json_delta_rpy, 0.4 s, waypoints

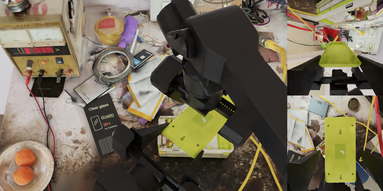R 311 -91 164, 8 -16 -98, -66 -75 7, 86. L 261 -53 147, 73 -66 -17, 66 75 -6, 73. Camera 65 12 683, 48 1 -88, 2 -100 0

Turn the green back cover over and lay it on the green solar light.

{"right": {"position": {"x": 1.0, "y": -1.7, "z": -14.4}, "rotation": {"roll": -0.4, "pitch": 0.1, "yaw": 0.0}, "grip": 0.80}, "left": {"position": {"x": -0.7, "y": -0.8, "z": 1.0}, "rotation": {"roll": -0.4, "pitch": 0.1, "yaw": -0.2}, "grip": 0.79}}
